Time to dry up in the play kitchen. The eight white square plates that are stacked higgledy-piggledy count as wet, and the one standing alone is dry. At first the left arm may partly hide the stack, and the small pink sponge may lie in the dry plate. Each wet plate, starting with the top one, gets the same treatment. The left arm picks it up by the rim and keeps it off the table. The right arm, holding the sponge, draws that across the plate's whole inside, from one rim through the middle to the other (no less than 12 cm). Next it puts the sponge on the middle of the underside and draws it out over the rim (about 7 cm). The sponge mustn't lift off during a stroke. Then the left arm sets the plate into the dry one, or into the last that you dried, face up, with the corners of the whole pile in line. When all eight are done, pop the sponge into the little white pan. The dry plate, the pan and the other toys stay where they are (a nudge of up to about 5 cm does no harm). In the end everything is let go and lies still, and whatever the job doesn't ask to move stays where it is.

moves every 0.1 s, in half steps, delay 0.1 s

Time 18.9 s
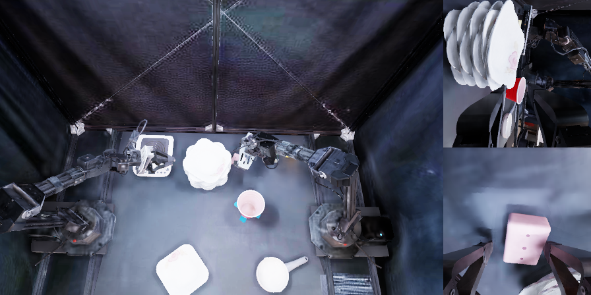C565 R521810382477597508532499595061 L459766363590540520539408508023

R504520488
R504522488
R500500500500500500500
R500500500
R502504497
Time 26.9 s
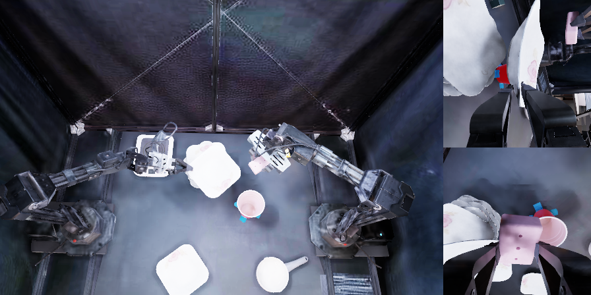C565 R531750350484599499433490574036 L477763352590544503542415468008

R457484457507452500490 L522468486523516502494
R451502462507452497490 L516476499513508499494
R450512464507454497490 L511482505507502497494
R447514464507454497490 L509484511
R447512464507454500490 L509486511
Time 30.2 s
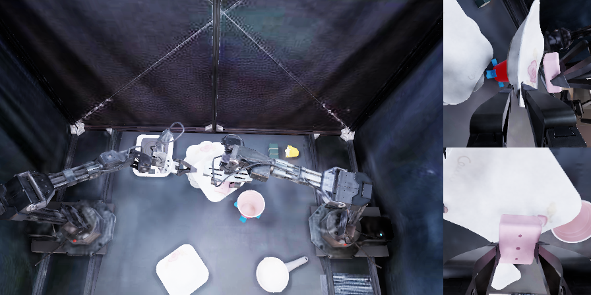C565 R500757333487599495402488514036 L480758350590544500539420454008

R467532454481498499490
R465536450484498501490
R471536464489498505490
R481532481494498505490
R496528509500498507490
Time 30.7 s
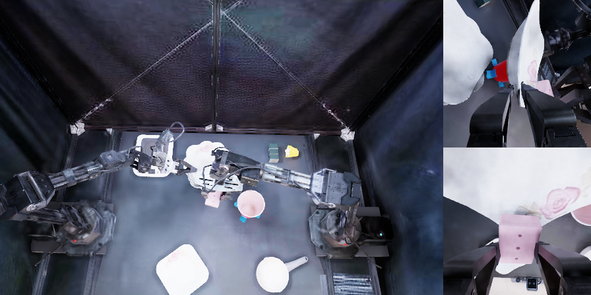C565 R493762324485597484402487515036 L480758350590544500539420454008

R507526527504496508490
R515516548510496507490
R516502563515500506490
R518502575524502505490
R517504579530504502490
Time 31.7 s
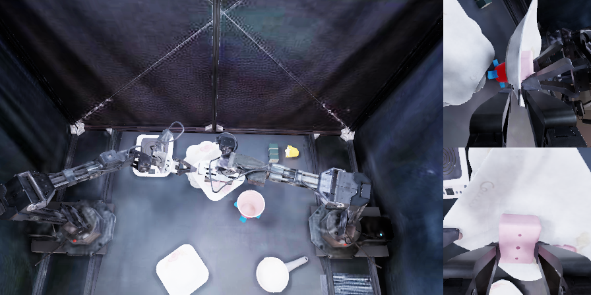C565 R494764344476595517404474508036 L480758351590544501540421454008

R523478566543508499490
R528470570540508499490
R531464570537508500490
R533460574531508498490
R536458576527508497490
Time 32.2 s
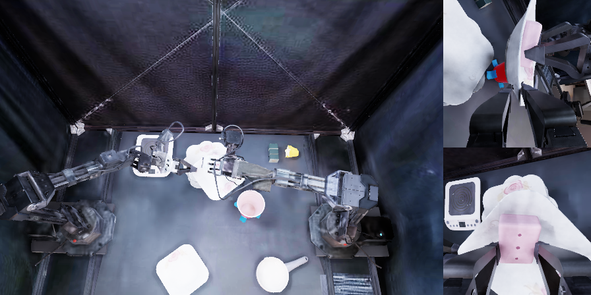C565 R497758355476586544405470505036 L480758351590544501540420455008

R537450579521508498490
R537442581517508500490 L501500496
R554446576524500505490 L500496490500504497494
R571452566535492510490 L502492484495506494494
R583460553543488512490 L500486476489508487494
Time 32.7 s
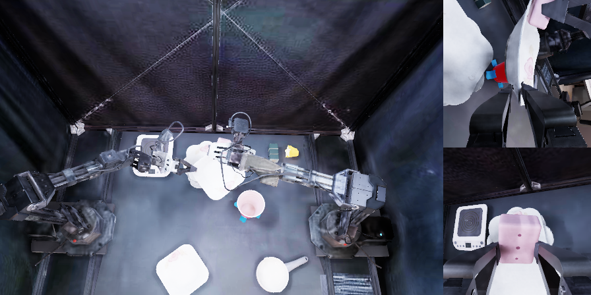C565 R502748365473578556406467500036 L480758350590543500538419456008

R589466547545488513490 L498484469486510482494
R585476530545488510490 L496484465481512479493
R570478502542484511490 L494484471479510478493
R559490476542482511490 L493482475478508479493
R550496462543480509490 L491486481475506480493
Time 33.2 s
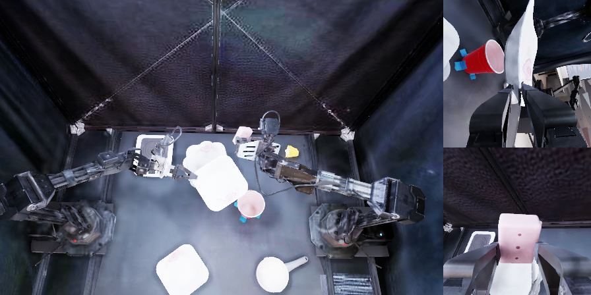C565 R519739371458552575412457480036 L481752340595528485520410461008

R542506446542478506490 L492490484475506480493
R535508439544478507490 L492494484475506480494
R523514430545480506490 L493492483475506480493
R514516423545480506490 L495492484475506480494
R500520421546480504490 L494490481477506481494
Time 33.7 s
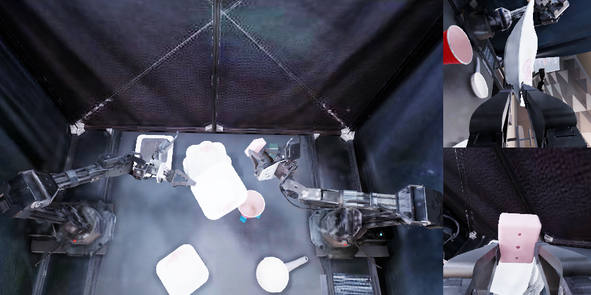C565 R527737358443521579422455456036 L481746333596508473501403476008

R492520420545482506490 L494492478477508481494
R493518448532488501490 L496498485484504488494
R484522447532490501490 L497500488484504488494
R480524443535490503490 L496498485482506487494
R477524446530490502490 L497500488484504488494
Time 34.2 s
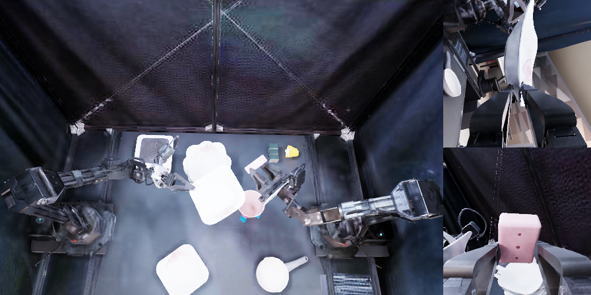C565 R525737344434496575431462438036 L480742327594491467486402488008

R474522441530488502490 L496502485484506488494
R469522438532490504490 L498498486482504487494
R471520442530490502490 L495500489483504490494
R466516441530490502490 L495500486484504488494
R460512439531490505490 L495500486484506488494
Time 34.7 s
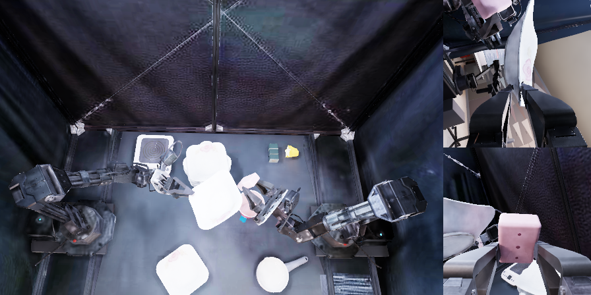C565 R519739331429477567439473426036 L480739322590476463475403500008

R460510439530488507490 L497498488484506488494
R457504437530488507490 L498498486484504488494
R453500439530490507490 L497500488484504488494
R454498441529490508490 L497498488485504489494
R469502460521494505490 L496504495490502493494
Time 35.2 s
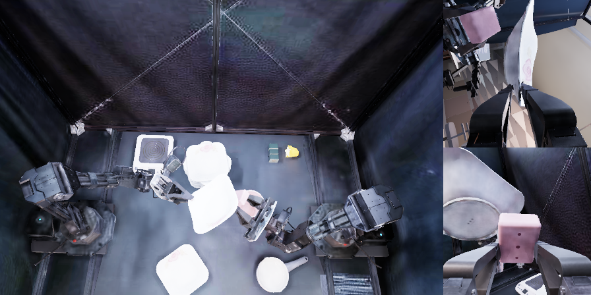C565 R509738317426459554447485416036 L480735317584462461464407512008

R474504468518496503490 L497506498491500496494
R477506471517496500490 L498506499491500496494
R475504470516496502490 L498506499492502497494
R479506475514496501490 L498508499494500498494
R482506480512496501490 L499508502494500498494
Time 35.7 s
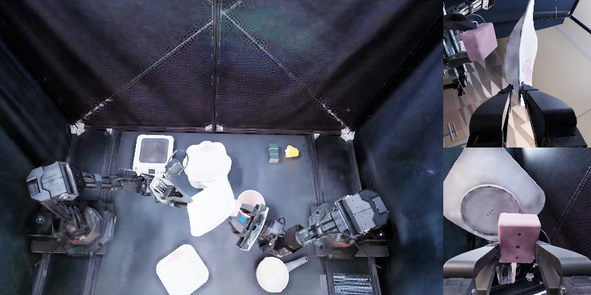C565 R503737310426450545452492413036 L479734315580455460459411519008

R486506485510498500490 L499508502
R488508489508500499490 L499508504496498499494
R490508490508500499490 L499506504
R489508487510500500490 L499508504496498499494
R491508491508500499490 L499508504
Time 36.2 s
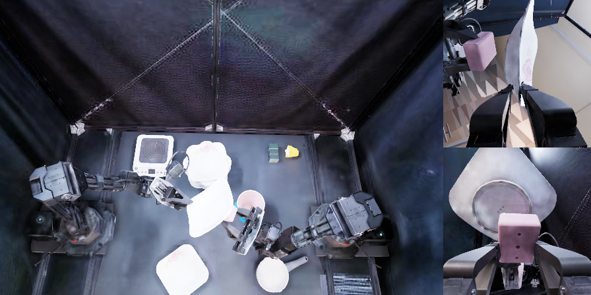C565 R500736307426446541454495411036 L479733313578452460457412521008

R495508494507500497490 L500508507
R497510500 L500510507
R499510502 L500510510
R500510503 L500510507
R500510503 L500510507
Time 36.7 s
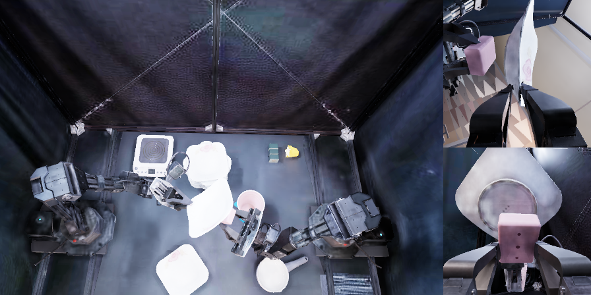C565 R499736305426445539455497410036 L479733313578451461457413522008

R502510504 L499510509
R500510503 L500510507
R502506504 L500508507
R502506504 L499506504
R502504504 L499504504
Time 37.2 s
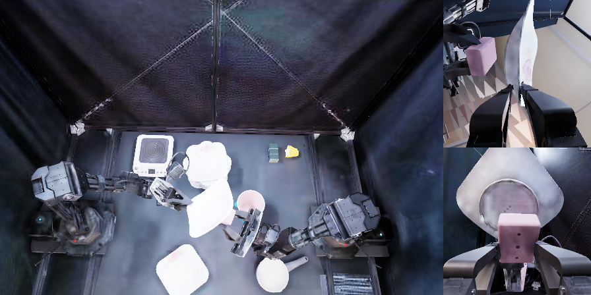C565 R499737305426445538455498411036 L479734313578452461457412522008

R502504501 L499502504
L499500504
hold
hold
hold
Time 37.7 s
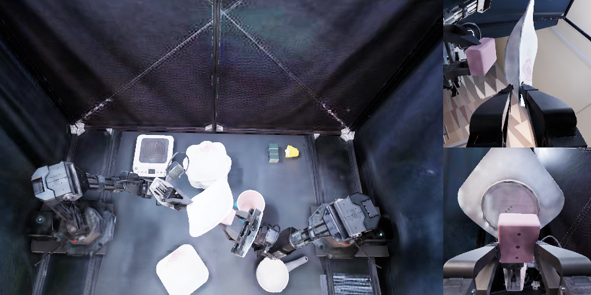C565 R499737305425445538455499411035 L479734314579452462457412522008

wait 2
R485478497496500495490
R468456494494500491490
R462450495491498491490
R466458500491496491490
R478470499491496489490
R488472499491498486490
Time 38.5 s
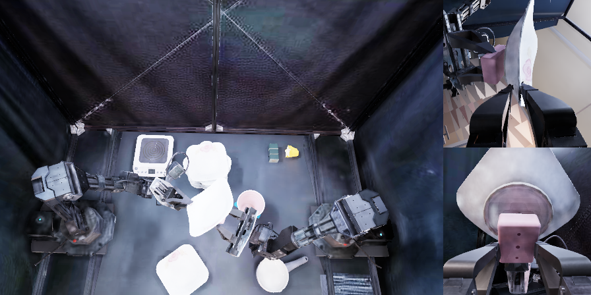C565 R494733305420454540455501411035 L479734314579452462457412522008

R499464494491498489490
R505460489491498491490
R514448481491496491490
R522440474491494489490
R524430473489494485490
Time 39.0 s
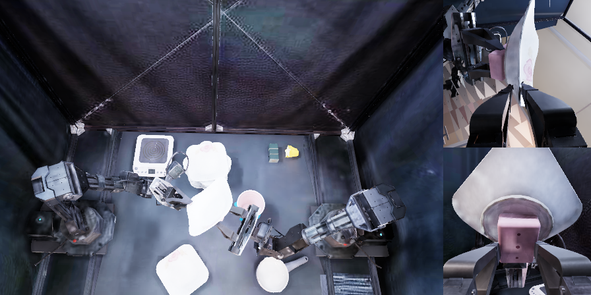C565 R495729305416467542454503411035 L479734314579452462457412522008

R526426472485494479490
R524420478484496478490
R523414482481496479490
R513414492479498478490
R506412495476498478490
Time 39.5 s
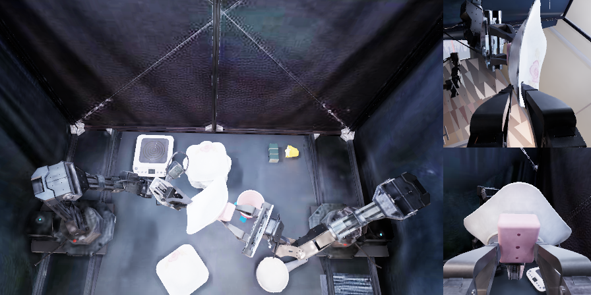C565 R500716302411489544456505411035 L479734314579452462457412522008

R498410499479500485490
R493404503483500490490
R496404502487500498490
R497406500488498503490
R512432497480506500490 L497512488501498508494
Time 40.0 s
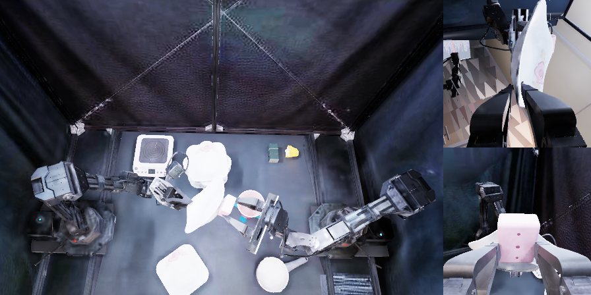C565 R500701302411506544456503410035 L479734314579452462457412522008

R527454493469514495490 L490524476504494518494
R531488491463512490490 L481536461507492527494
R525514486458502489490 L473542448512492531494
R517536493457498491490 L467548446514490532494
R516542502458496494490 L464552447515490533494
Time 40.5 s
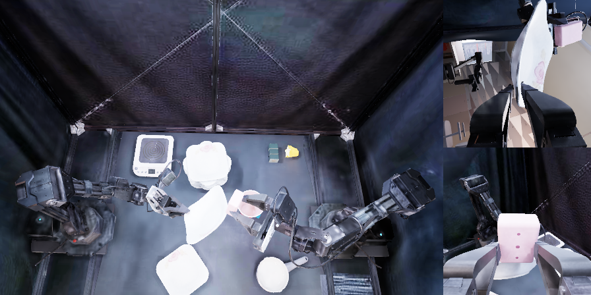C565 R506698302415524547449485415035 L476742308588470464473405514008

R509530504470498498490 L474536464510494524494
R507538507471500496490 L474538464511494523494
R508548506468500494490 L472544460512494524494
R505540506472502494490 L474540461512496521494
R507544507472506494490 L473544456511498523494
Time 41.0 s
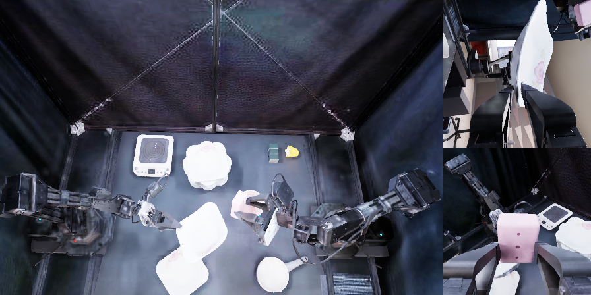C565 R509708304417540539448467421035 L469752299594493467494400503008

R510550507469506492490 L472550457513496527494
R505542506473506493490 L475542462511498523494
R506548509471510492490 L473544458510498524494
R509556509468512489490 L471552459510494530494
R505542506476510492490 L479538465505496524494
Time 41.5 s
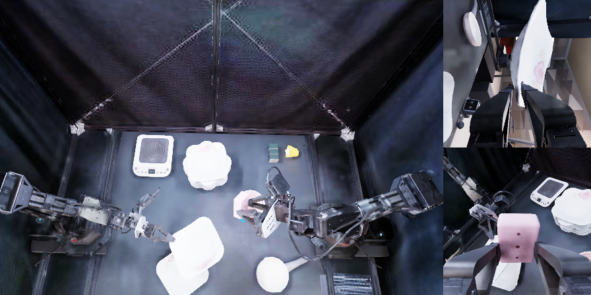C565 R512720306423555533440456433035 L463762291595514470512401492008

R506544509474512491490 L477542461498496526494
R509554509469514488490 L477544464497492528494
R511568515466520483490 L470550449496492532494
R511570515467522481490 L468550445494492532494
R504546508479516488490 L484528464492492521494
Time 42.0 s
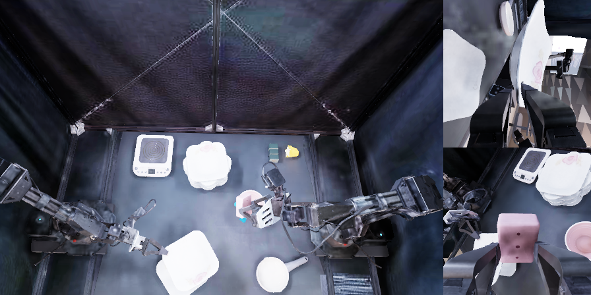C565 R515732309434570528428450452035 L456773282591534475533406489008

R503542507482514487490 L491524471495492516494
R501542506482514487490 L495524476502490514494
R501542508481516486490 L492522470503492512494
R499528504487510491490 L494512474503494507494
R498522503490508493490 L500506483502494504494
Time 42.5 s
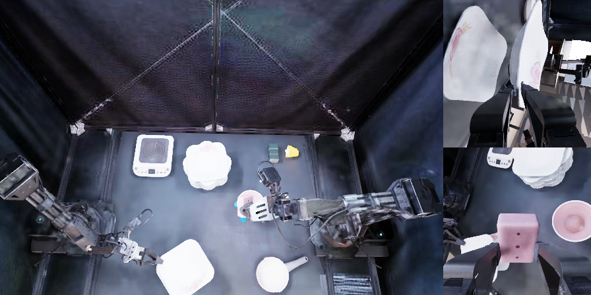C565 R518742311445580524418453468035 L452779277587546480545411491008

R498520503492508494490 L501504488503496502494
R498520506493508493490 L501504488506496502494
R496518505492508494490 L502502487
R496518505492508494490 L502502487504498501494
R498516503494506495490 L502502487504498501494
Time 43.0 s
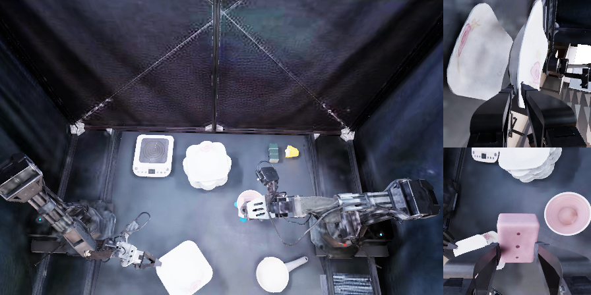C565 R519746312451585521413457475035 L451781276586549484548413491007

R496516505494506495490 L502502487504500501494
R495512504495506496490 L503500490
R493504503 L504500491
R492502501 L506496492
R492498501 L504496491
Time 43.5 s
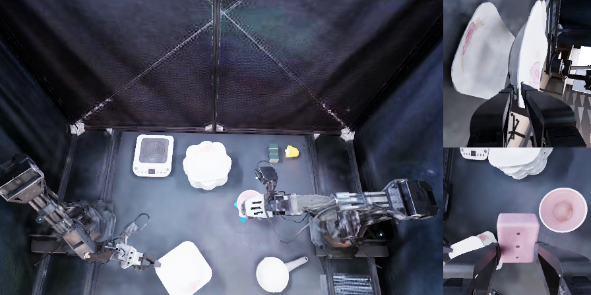C565 R519749313455587520411459480035 L450782275585551486550414490007

R492496501 L506496492
R492496501 L506496492
R492496501 L503496492
R493494500 L504496495
R496494499
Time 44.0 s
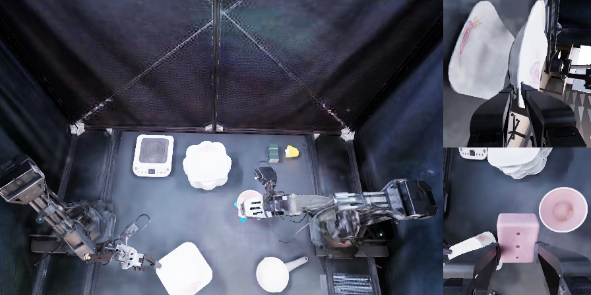C565 R519749313456587520411459481035 L451782274585550486549413489007

R497496500
hold
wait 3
L498516503502498497494
L496534505504498495494
L490552507505500494494
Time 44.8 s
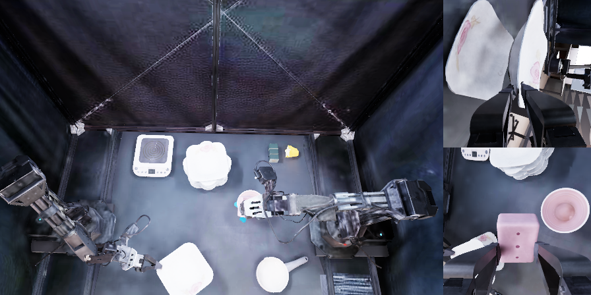C565 R519749313455587520411458481035 L452783274586549486548413490007

L486560509506502495494
L486552509508504496494
L486544509507504497494
L489538509
L490534510
